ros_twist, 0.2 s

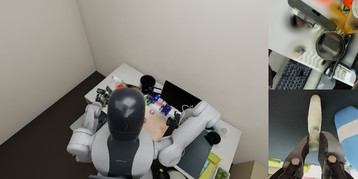R 267 -433 146, -1 0 -100, 94 -33 -1, 14. L 459 241 231, 80 -12 -58, -16 -99 -2, 121. Camera -171 -49 1332, 57 3 -82, 9 -100 3

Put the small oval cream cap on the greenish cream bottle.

right_twist: {linear: {x: 0.000, y: 0.004, z: -0.023}, angular: {x: 0.00, y: 0.00, z: 0.00}}
right_gripper: {position: 0.000}
left_twist: {linear: {x: 0.000, y: 0.000, z: 0.000}, angular: {x: 0.00, y: 0.00, z: 0.00}}
left_gripper: {position: 0.121}
